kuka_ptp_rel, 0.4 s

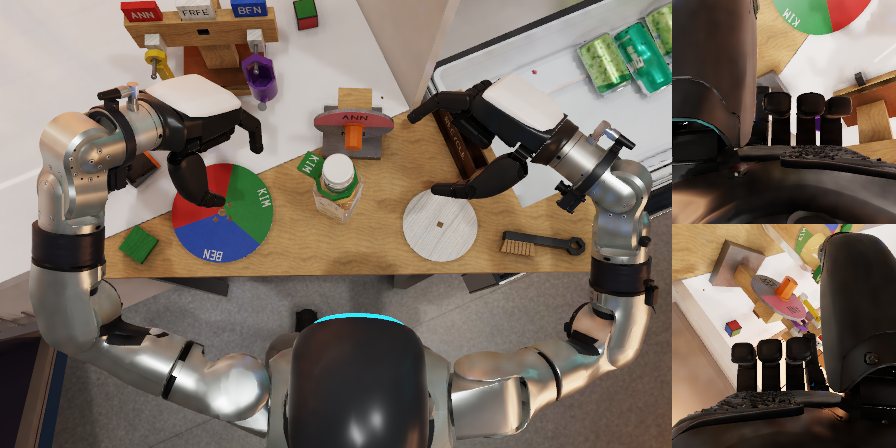R joints -31 -66 -6 2 29 -12 52, 299 -97 209, -26 94 -25, 86 34 38, 83, tips -67 49 191, -70 149 197, -56 85 122, -74 95 116, -93 101 109. L joints -91 85 -53 16 -28 -13 -77, 281 155 187, -31 -40 -86, -83 55 5, 72, tips -25 -50 200, -26 -141 207, -29 -83 134, -49 -87 131, -70 -93 128. Camera 81 27 878, 18 0 -98, -1 -100 0

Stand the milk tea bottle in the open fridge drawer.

R: PTP_REL {A1 -20.33, A2 -3.92, A3 14.39, A4 -10.83, A5 -6.31, A6 17.15, A7 2.27}
R: GRIP(74.7)
R: SET_thumb({thumb_x 0.1, thumb_y 2.3, thumb_z -0.1})
R: SET_index({index_x -0.1, index_y -2.1, index_z -0.2})
L: GRIP(80.5)
